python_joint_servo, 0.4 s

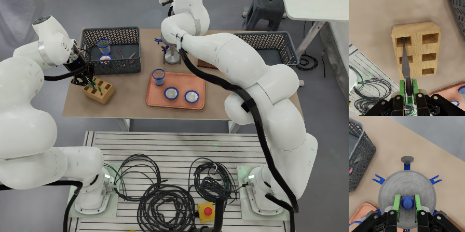R joints 62 32 -35 -83 22 134 -5, 669 37 196, 38 21 -90, 50 -87 0, 20. L joints 3 -19 4 -141 -11 112 -49, 394 411 129, -12 -24 -96, 89 -46 0, 12. Camera -226 25 1047, 45 0 -89, 1 -100 1
right.servo_j([1.074, 0.560, -0.607, -1.441, 0.384, 2.340, -0.092])
right.gripper.move(0.020)
left.servo_j([0.060, -0.329, 0.074, -2.454, -0.198, 1.955, -0.859])
left.gripper.move(0.012)

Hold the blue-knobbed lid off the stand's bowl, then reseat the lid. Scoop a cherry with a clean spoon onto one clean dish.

right.servo_j([1.063, 0.550, -0.608, -1.404, 0.372, 2.298, -0.087])
right.gripper.move(0.000)
left.servo_j([0.056, -0.358, 0.078, -2.417, -0.191, 1.890, -0.876])
left.gripper.move(0.000)
